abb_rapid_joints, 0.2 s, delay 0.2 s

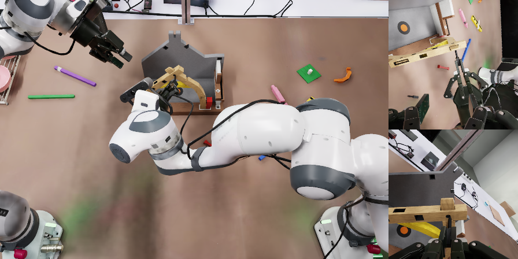R joints 74 40 -1 -83 -69 96 74, 427 54 259, 86 -36 -35, -1 -71 70, 9. L joints -13 0 -3 -118 -53 104 25, 453 200 351, -27 -73 -62, -22 -58 78, 60. Camera -188 0 1147, 45 -2 -89, -1 -100 1
T_ROB_R: MoveAbsJ [74.3,39.8,-1.4,-83.1,-68.5,96.4,73.6], vmax, fine, tool0;
T_ROB_R: g_MoveTo 9.3;
T_ROB_L: MoveAbsJ [-13.2,0.0,-3.1,-118.0,-53.2,104.2,25.2], vmax, fine, tool0;
T_ROB_L: g_MoveTo 59.9;

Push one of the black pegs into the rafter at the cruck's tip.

T_ROB_R: MoveAbsJ [74.4,40.6,-1.4,-82.0,-68.5,96.1,72.9], vmax, fine, tool0;
T_ROB_R: g_MoveTo 0.1;
